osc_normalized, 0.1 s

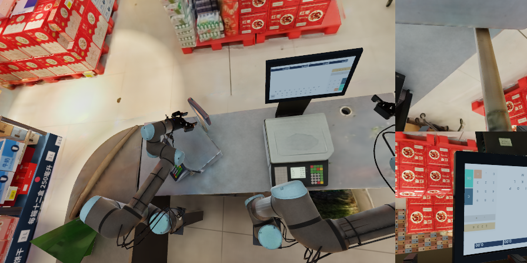R 601 -712 580, 91 36 -23, -34 93 10, 88. L 605 130 361, 54 -54 -65, 71 70 0, 87. Camera 144 -199 1398, 33 25 -91, 9 -97 -24

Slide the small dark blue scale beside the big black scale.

[0.000, 0.000, 0.000, 0.000, 0.000, 0.000, -0.99, 0.005, -0.007, 0.044, 0.000, 0.000, 0.000, -0.99]
